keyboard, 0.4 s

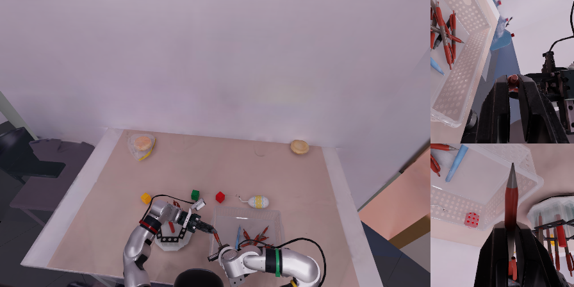R 34 839 277, -15 85 50, -91 8 -41, 8. L 4 810 332, 93 22 -30, 7 -89 -44, 9. Camera 991, 1 73 69, 100 -1 0

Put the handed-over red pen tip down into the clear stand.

R> z18 L> x9
